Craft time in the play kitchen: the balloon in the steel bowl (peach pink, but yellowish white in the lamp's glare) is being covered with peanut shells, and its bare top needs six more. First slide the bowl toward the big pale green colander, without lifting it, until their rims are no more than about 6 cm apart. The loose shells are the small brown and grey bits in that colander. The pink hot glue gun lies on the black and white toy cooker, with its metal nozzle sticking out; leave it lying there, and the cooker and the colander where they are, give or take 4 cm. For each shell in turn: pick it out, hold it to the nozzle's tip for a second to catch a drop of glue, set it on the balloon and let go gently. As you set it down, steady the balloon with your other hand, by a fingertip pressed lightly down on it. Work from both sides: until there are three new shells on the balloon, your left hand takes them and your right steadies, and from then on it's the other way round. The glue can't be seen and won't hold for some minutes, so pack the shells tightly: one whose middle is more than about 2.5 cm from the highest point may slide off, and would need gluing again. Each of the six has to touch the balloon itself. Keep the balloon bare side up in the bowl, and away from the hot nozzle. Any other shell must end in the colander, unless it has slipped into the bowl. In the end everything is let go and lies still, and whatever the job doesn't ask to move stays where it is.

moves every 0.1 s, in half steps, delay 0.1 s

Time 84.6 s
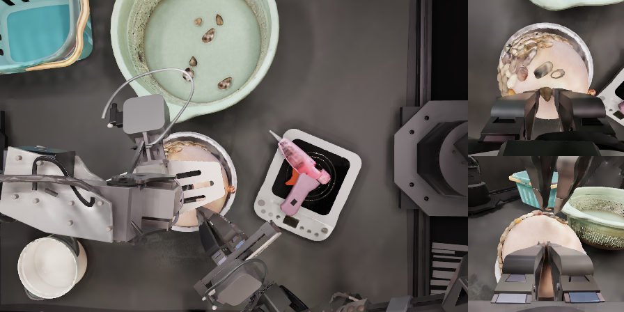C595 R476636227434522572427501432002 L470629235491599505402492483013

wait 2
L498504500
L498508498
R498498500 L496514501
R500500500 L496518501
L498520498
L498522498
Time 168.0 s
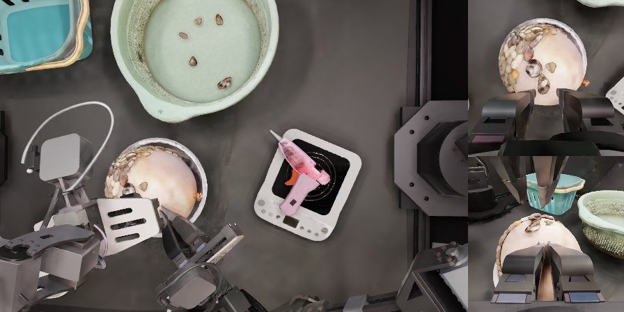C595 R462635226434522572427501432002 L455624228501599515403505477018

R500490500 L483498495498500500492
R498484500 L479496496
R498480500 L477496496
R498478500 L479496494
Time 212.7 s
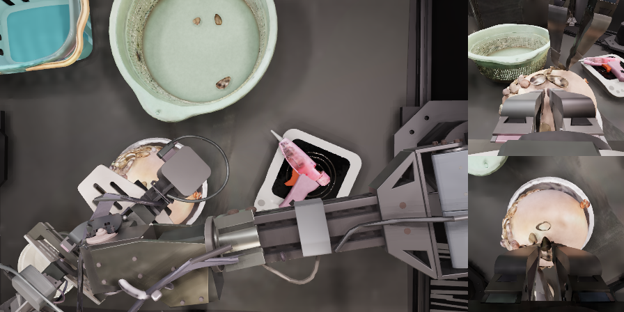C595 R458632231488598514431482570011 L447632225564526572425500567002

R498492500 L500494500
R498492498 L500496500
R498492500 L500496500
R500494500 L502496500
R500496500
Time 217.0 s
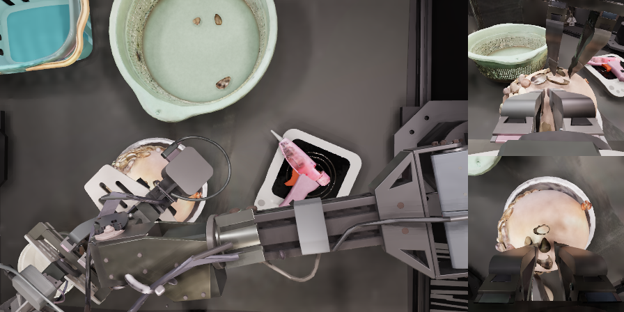C595 R458635231488598514431482570018 L447633225564526572425500567002

L500496500
hold
R498494498
R500490500
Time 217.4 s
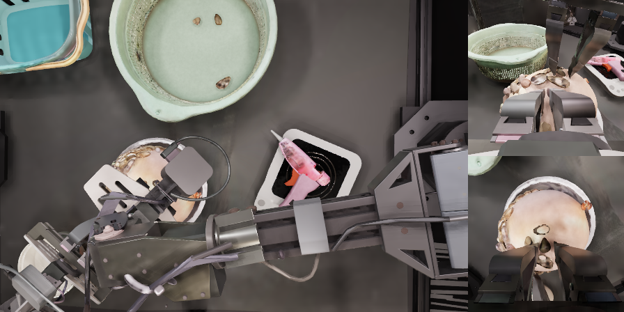C595 R458635231488598514431482570018 L447633225564527572425500567002

R500474500
R500458500
R507456541500496500500
R516458582500490498500
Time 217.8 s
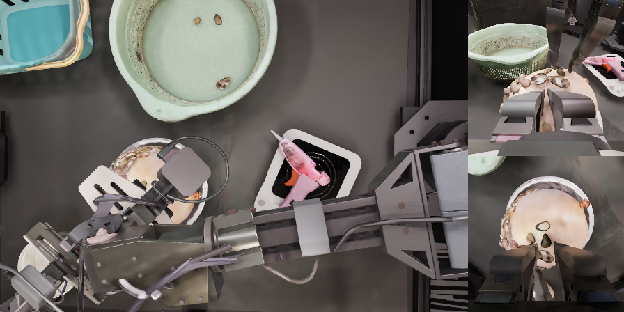C595 R458632231489598514430482569017 L447632225564527572425500566002

R522472628501478496500
R529484655501466494500
R533500659504456489500
R533508655504448489500
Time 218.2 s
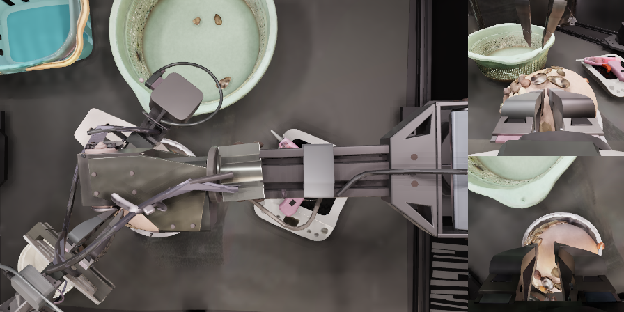C595 R461631252492599512417486555017 L447632225564527572425500566002

R532520649508444488500
R531530645510440488500
R531550643512440486500
R530560641514440485500
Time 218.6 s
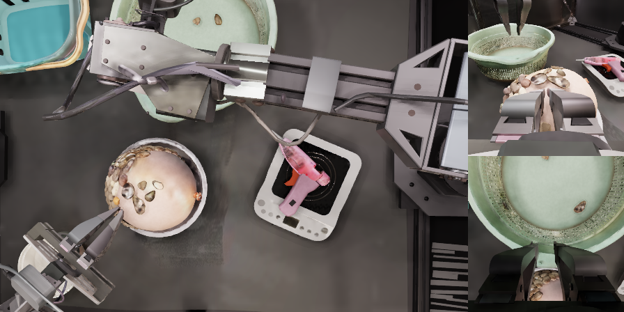C595 R466635279495599514402492519017 L447632225564527572425500566002

R527574635512446490500
R524586626513450492500
R521598600511462494500
R517606574509472494500
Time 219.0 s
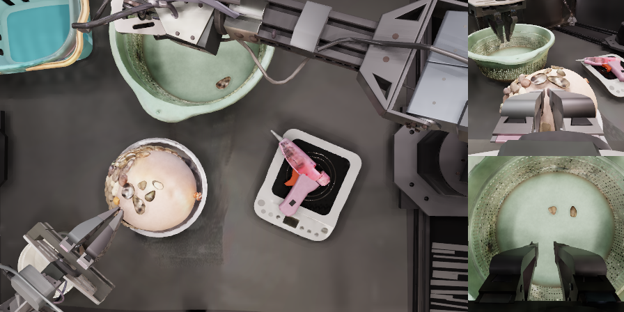C595 R470649302496598519401499484017 L447632225564527572425500566002

R509588541506484499500
R503566520502494500500
R503534506
R504514501
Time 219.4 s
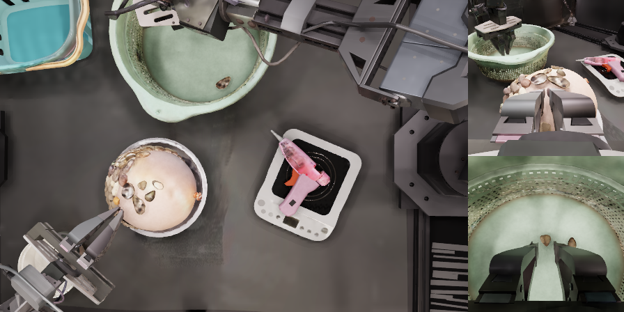C595 R472663310495598520403501475017 L447632225564527572425500566002

hold
R504500497
L500502502
hold
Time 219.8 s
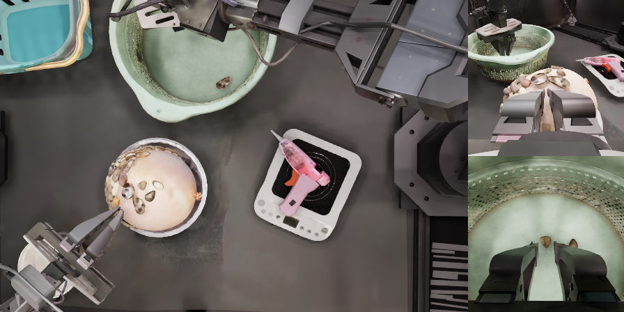C595 R472665310495598520403501475017 L447632225564527572425500566002

R502496502
R500494500
R498494500
R500494500
R498492502 L502502500
R498494500 L500502500
R498492500
R498494500 L500504500
R498494502
R498494500
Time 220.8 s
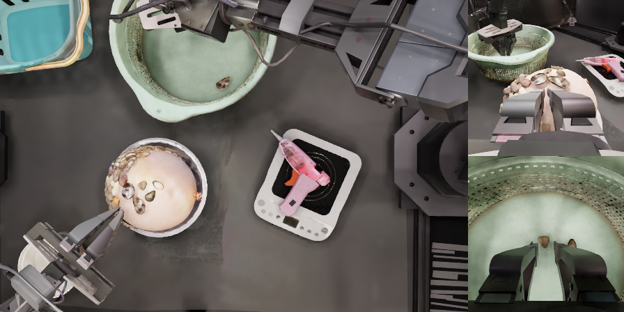C595 R472665310496598521403501475017 L447632225564526572425500567002

R498496500
hold
hold
R498496502
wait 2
R500502502500500502512
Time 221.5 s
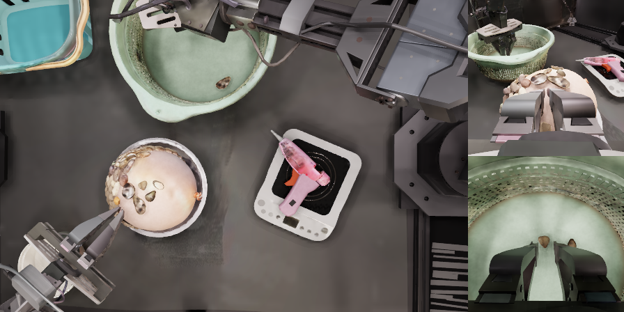C595 R472665310496598521403501475017 L447632225564526572425500567002

R502506502502500502512
R502514498500500500507
R504520499
R504518497 L500500500
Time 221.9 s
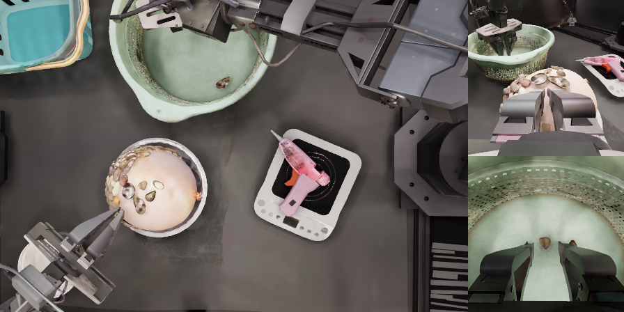C595 R472665310494597522403500474029 L447633225564526572425500567002

R506524497
R508530497
R506530497 L500498500
R507530495
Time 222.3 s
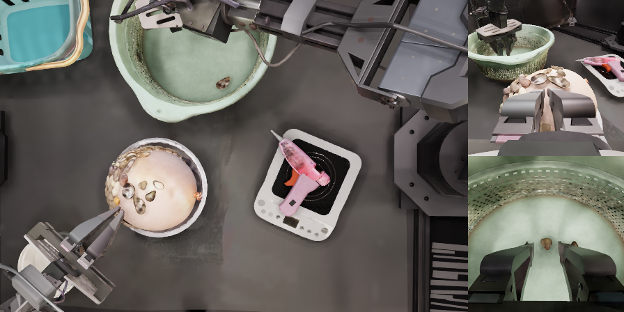C595 R471665310493597522403499474029 L447633225564526572425500567002

R509534494 L500496500
R509532494
R509530494 L500496500
R511530496 L500496500
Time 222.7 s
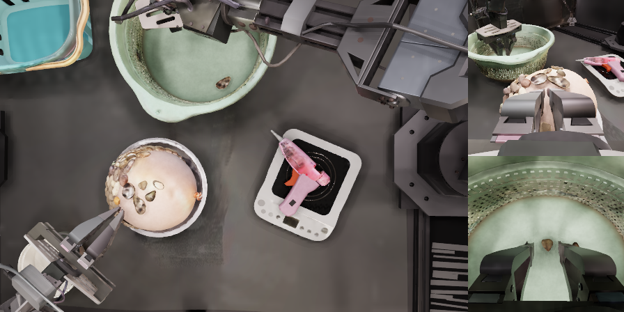C595 R471665310493597522403499474029 L447633225564526572425500567002

R511530494 L500496500
R508524499
R504514499 L500496502
R502506500 L500496500
